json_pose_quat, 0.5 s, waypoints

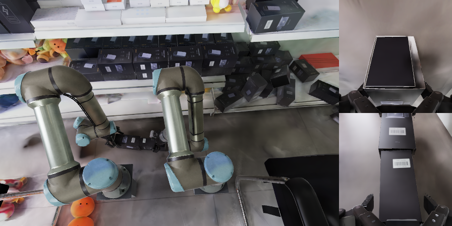R 284 66 75, 9 49 -87, 99 -16 1, 88. L 320 285 82, -11 -70 -71, 99 -16 0, 87. Camera -156 -36 1267, 49 -2 -87, -5 -100 -1
{"right": {"position": [0.284, 0.066, 0.075], "rotation": [0.164, -0.735, -0.627, -0.199], "gripper": 0.088}, "left": {"position": [0.320, 0.285, 0.082], "rotation": [0.248, 0.704, 0.599, -0.290], "gripper": 0.087}}

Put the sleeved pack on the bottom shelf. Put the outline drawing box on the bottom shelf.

{"right": {"position": [0.283, 0.063, 0.075], "rotation": [0.167, -0.735, -0.626, -0.201], "gripper": 0.087}, "left": {"position": [0.320, 0.284, 0.082], "rotation": [0.248, 0.702, 0.600, -0.292]}}
